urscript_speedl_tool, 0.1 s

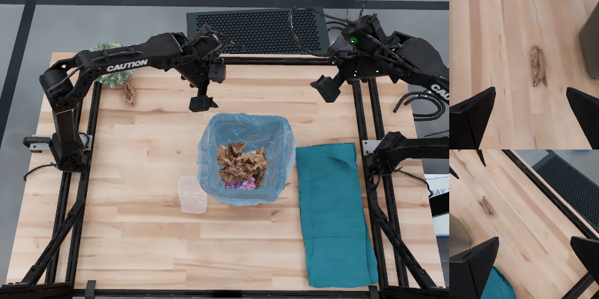R 261 770 472, -44 82 36, 63 0 78, 80. L -19 892 480, 49 87 -6, -13 0 -99, 77. Camera 1019, 1 95 32, 100 -1 0

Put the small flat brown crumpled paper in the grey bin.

speedl(in_tool([0.000, 0.000, 0.000, 0.00, 0.00, 0.00]), a=5) # right
rq_move(1) # right
speedl(in_tool([0.001, 0.042, 0.135, -0.13, 0.01, 0.22]), a=5) # left
rq_move(32) # left
